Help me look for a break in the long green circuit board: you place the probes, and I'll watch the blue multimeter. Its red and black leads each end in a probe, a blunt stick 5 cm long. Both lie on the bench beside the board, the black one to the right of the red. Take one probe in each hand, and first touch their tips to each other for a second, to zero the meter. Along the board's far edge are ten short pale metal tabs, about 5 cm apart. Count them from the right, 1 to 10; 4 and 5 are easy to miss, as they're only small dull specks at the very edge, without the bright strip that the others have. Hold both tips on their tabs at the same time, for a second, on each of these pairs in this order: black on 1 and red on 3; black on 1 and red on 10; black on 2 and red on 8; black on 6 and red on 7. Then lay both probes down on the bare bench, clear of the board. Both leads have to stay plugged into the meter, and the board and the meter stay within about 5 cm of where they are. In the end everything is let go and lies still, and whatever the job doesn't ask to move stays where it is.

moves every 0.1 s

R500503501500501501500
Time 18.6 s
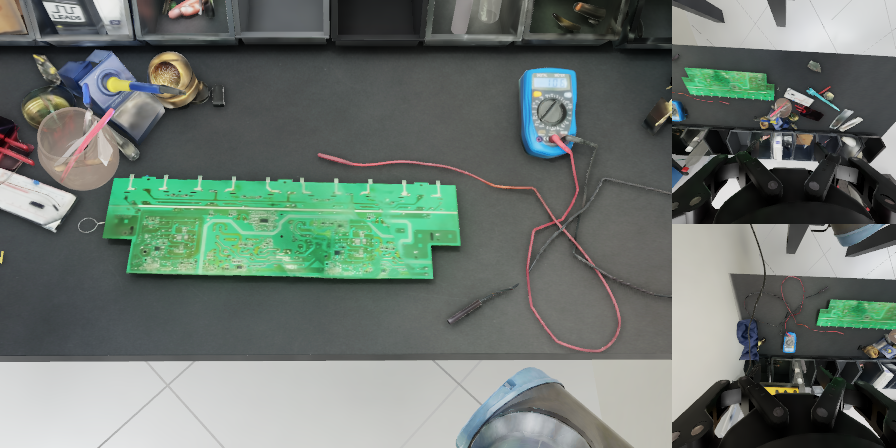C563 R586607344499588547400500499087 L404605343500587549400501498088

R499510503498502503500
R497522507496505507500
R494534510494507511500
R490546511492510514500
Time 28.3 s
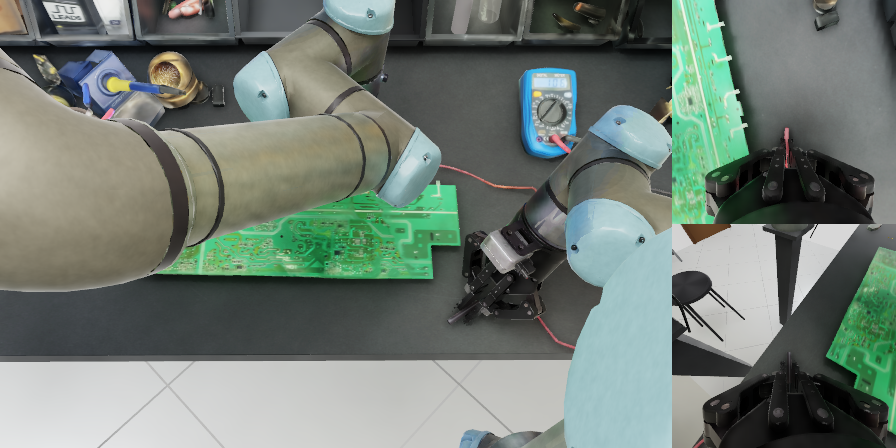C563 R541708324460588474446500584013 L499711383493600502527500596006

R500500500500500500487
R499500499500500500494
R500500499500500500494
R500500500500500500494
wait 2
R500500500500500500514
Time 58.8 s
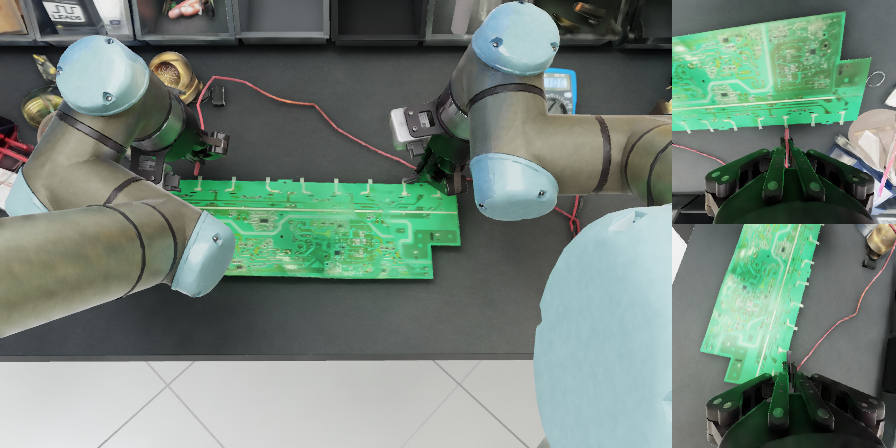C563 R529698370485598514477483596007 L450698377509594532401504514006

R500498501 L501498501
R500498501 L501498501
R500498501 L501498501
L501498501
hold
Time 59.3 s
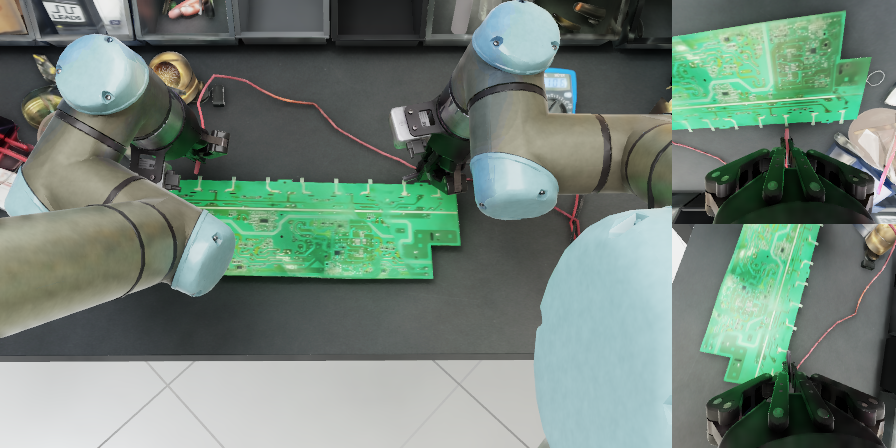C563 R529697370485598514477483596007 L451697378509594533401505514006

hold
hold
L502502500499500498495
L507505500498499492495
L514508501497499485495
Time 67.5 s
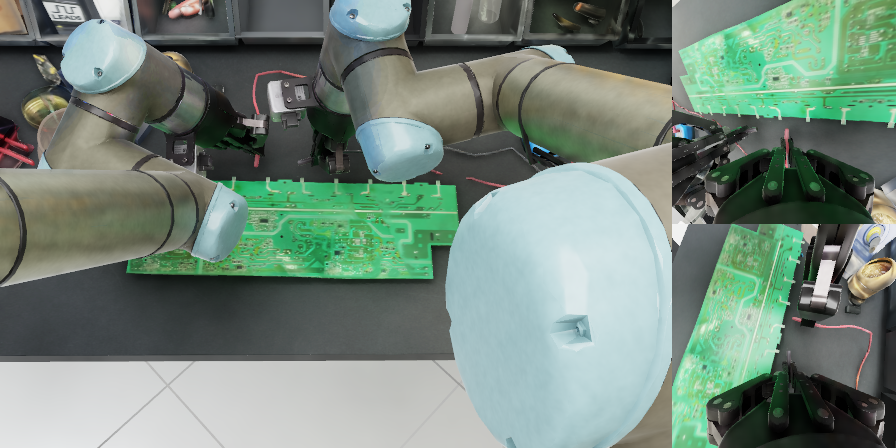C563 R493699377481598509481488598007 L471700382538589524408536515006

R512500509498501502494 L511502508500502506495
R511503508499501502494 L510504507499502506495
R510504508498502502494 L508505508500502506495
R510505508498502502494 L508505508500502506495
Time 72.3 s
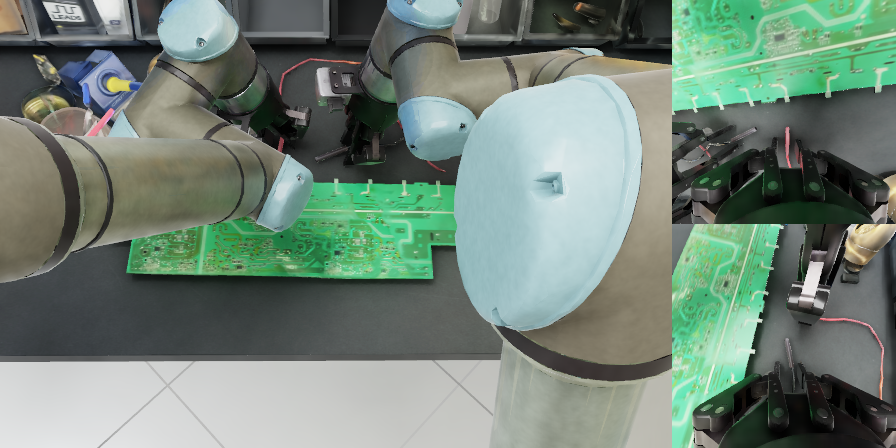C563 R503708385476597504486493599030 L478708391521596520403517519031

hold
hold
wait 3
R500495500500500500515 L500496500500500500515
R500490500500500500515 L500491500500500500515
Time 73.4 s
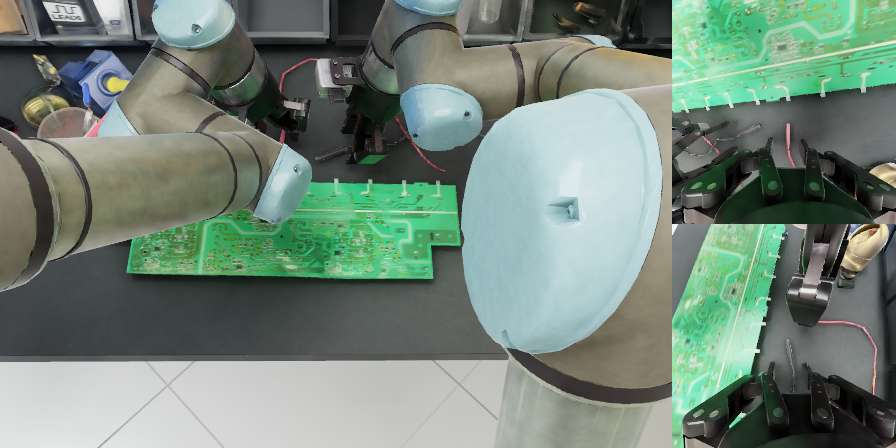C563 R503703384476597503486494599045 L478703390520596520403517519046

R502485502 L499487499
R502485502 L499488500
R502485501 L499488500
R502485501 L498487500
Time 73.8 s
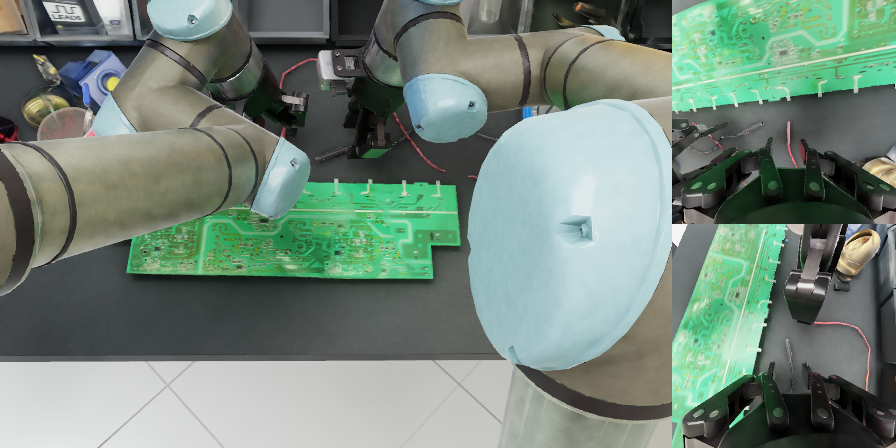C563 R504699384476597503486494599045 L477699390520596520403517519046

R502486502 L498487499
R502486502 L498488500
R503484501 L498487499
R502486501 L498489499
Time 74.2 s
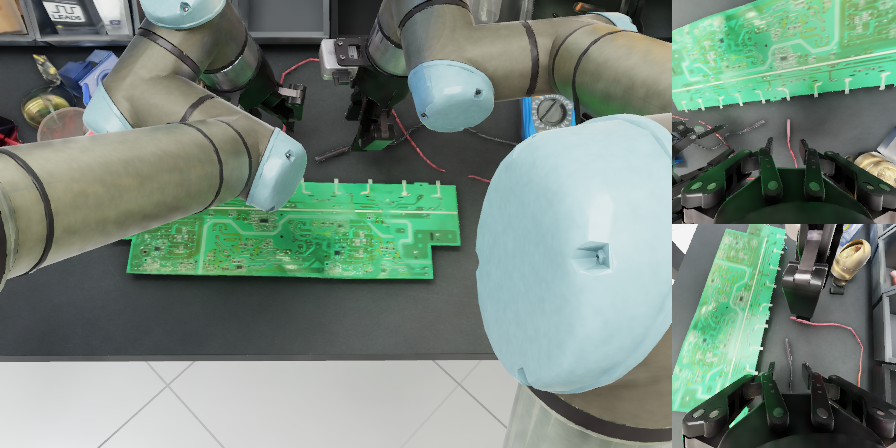C563 R505695384476597503486494599045 L477695389520596520403517519046

R501492501 L499494500
R500497502
R500497501
R500497502
R500498501
R500498501
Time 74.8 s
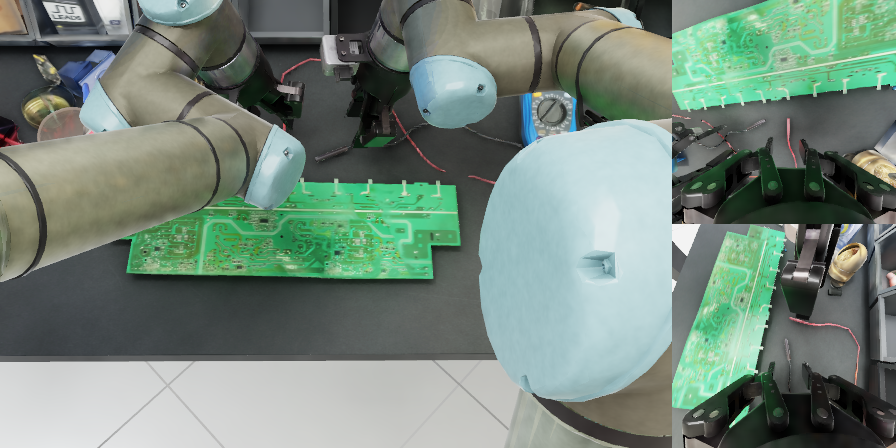C563 R505693385476597503486493599045 L476693389521596520403517519046

hold
hold
hold
hold
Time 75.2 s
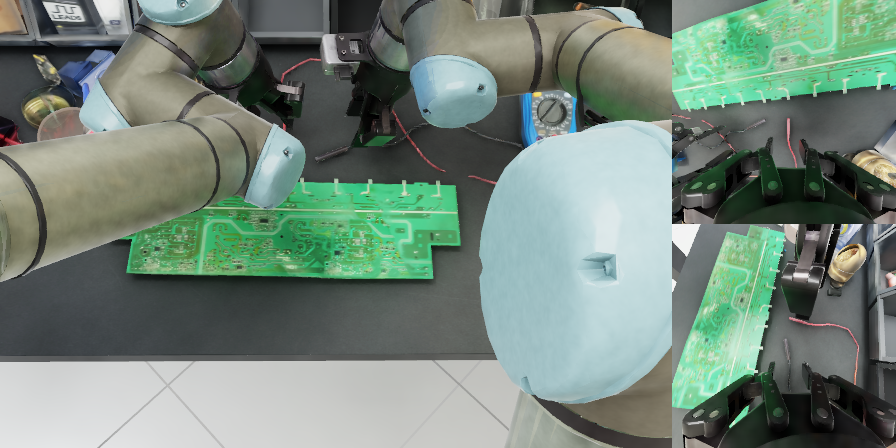C563 R505693385476597503486493599045 L476693389521596520403517519046

hold
hold
hold
hold
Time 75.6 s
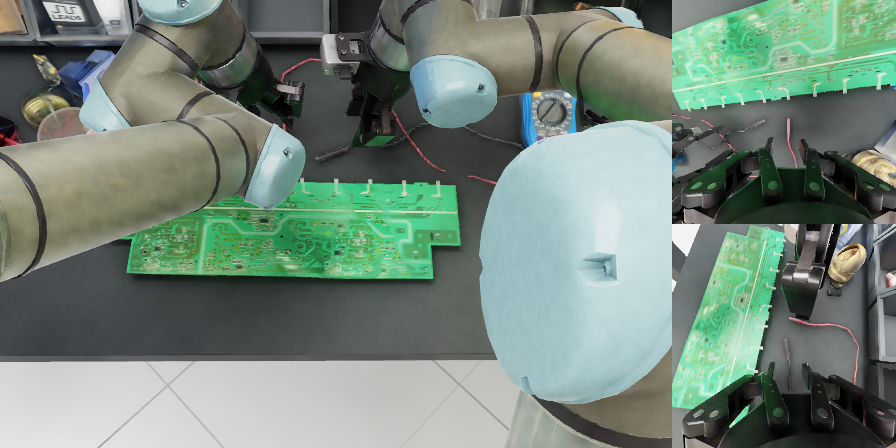C563 R505693385476597503486493599045 L476693389521596520403517519046

hold
hold
hold
hold
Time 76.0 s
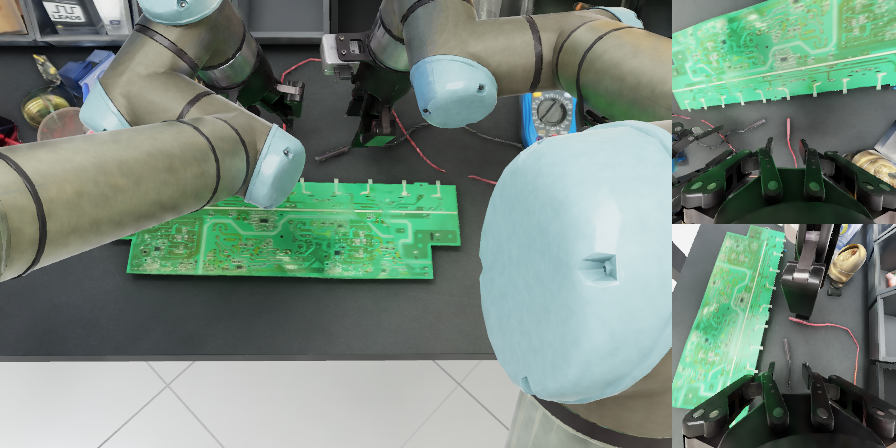C563 R505693385476597503486493599045 L476693389521596520403517519046

done
